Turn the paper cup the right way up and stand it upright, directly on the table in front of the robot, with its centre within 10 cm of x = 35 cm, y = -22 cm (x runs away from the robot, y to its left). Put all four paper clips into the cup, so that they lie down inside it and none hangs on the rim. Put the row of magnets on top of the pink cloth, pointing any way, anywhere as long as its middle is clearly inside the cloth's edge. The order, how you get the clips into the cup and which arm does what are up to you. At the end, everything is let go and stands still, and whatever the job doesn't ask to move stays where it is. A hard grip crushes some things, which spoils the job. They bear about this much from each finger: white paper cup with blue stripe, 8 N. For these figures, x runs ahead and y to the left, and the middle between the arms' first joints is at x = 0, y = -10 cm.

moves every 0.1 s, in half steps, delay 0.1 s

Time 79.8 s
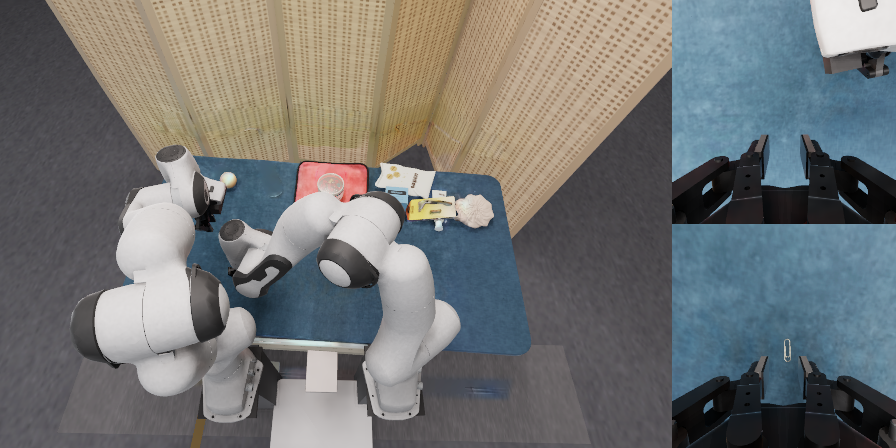C560 R430798367499600500599501514027e510658332 L401754395500600500494500400028e427643289

R507496496
R506498495
R506500495
R503502495
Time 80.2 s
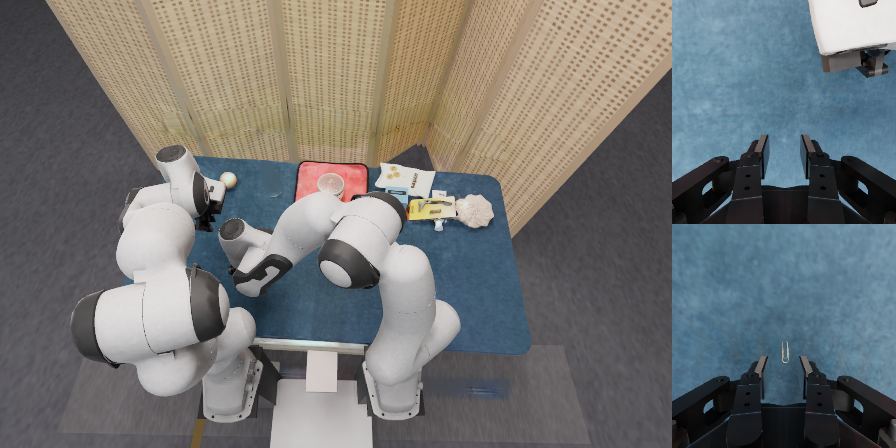C560 R430797368500600500599500514027e510658331 L401754395500600500494500400028e427643289

R503502495
R502502496
R502500496
hold
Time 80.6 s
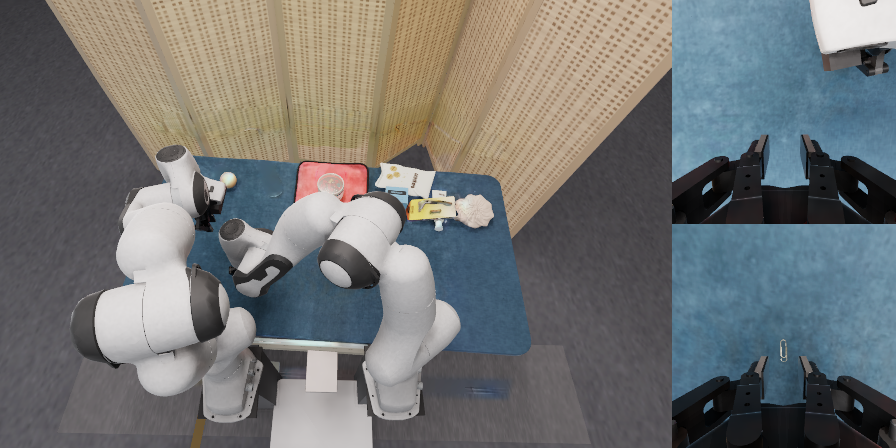C560 R430797367500600500599500514027e511658331 L401754395500600500494500400028e427643289

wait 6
R500520500
R500534500500498500500
R498542501
R495548504
